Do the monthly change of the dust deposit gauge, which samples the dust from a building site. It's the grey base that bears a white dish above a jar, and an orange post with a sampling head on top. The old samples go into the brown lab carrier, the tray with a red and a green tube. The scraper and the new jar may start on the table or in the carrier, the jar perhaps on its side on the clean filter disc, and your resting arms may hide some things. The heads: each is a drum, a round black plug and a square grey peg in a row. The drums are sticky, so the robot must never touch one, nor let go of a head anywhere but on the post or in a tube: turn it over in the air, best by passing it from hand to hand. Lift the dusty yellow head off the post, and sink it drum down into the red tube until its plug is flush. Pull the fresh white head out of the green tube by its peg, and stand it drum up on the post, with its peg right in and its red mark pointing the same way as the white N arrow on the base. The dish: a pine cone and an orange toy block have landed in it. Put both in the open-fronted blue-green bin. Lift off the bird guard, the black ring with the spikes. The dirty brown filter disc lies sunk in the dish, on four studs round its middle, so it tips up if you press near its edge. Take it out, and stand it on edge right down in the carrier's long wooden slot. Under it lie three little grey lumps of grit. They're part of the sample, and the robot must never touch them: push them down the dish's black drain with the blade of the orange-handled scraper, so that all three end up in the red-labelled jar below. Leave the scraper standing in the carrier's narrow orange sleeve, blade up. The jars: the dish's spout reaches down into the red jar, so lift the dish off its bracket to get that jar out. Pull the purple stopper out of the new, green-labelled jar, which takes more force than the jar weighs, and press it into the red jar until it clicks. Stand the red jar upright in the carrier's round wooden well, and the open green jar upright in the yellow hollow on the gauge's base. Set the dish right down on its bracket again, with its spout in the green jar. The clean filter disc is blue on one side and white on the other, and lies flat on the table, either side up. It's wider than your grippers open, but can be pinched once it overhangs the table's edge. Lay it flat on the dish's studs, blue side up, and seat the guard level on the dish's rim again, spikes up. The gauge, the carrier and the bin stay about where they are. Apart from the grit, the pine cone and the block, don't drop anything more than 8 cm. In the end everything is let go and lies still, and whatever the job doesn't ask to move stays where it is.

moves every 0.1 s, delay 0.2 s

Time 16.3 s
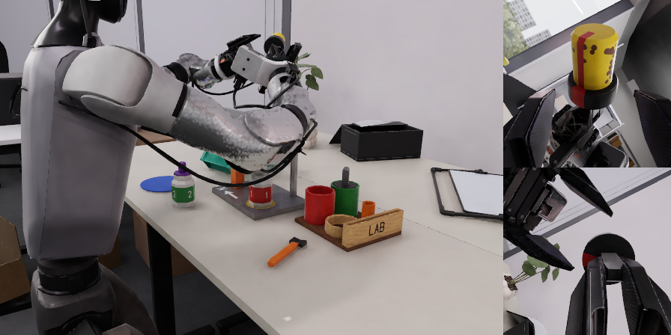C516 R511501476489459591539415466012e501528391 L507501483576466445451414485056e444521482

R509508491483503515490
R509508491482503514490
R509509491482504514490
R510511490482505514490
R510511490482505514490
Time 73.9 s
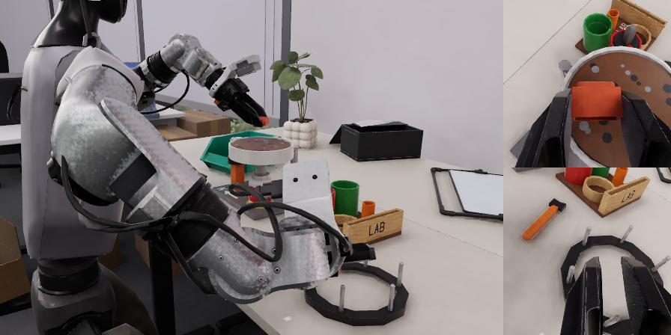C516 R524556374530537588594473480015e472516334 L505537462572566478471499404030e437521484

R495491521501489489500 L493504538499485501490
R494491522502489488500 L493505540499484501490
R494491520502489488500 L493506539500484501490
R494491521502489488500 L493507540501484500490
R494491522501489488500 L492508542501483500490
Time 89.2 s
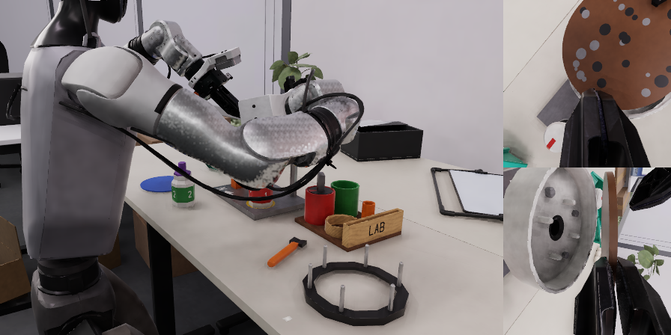C516 R507532446465536586486407533005e502527372 L495534463568572485464516408000e430509487

R516499486501512515496 L500479511517513503529
R519500484502515517496 L502478512517514502521e497470496
R519498484504516517496 L504478511517514501500
R518495485505517517496 L503489509511509501500
R517494486505517517496 L502499507505503502500
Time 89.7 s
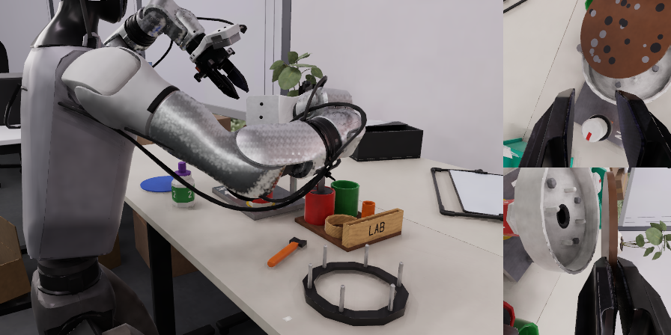C516 R515533439476530593514407533005e499529364 L496520466565575487442537427028e431500486

R515494487505517516496 L501503505
R515494487506517515496 L502500504
R513495487506517515496 L502499503
R513494488506518514496 L502499504
R512494488506518514496 L502499503
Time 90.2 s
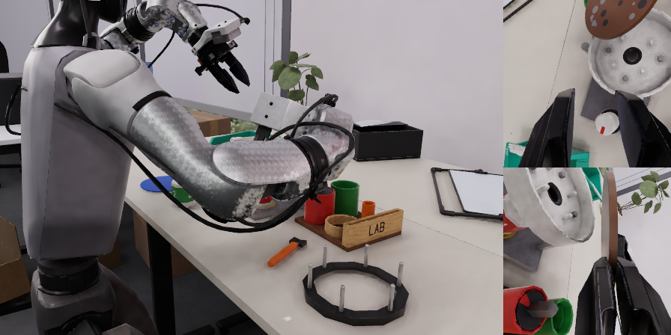C516 R520534434493522597541412523005e494530356 L496520466563577487440537429028e430497486

R511495488506518514496
R510495489506518514496
R510496489506518514496
R510496489506518513496
R509497489506519513496
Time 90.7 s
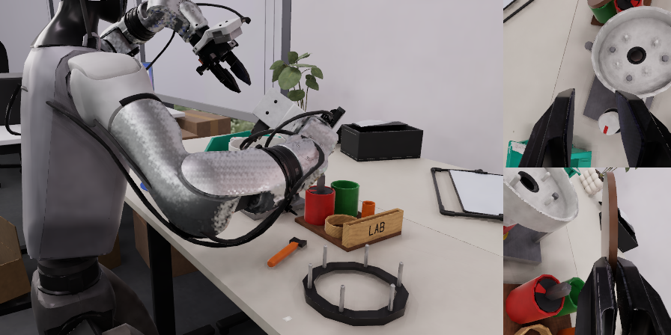C516 R525534429515516598563423503005e487531348 L496520467563576488441538428028e430497486

R509498489506519513496
R508499489506518514496
R508500488506518514496
R508501488505518514496
R508501489505518514496
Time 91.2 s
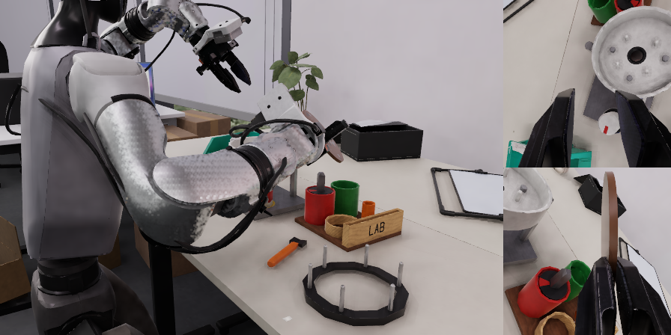C516 R528535424538514591576439478005e482531344 L496520467563576488441538428028e430497486

R508502489505518514496
R508504489505518515496
R508506488505518515496
R509507488504517515496
R510507489504517515496
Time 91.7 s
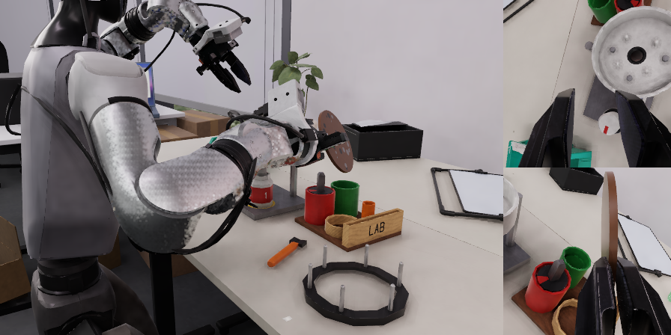C516 R532536420557518580578459453005e480533344 L496520467563576488441538429028e430497486

R511508489503517515496e503512510
R511510488503518515496
R513511487502518516496
R514512487502517516496
R515513488502516516496
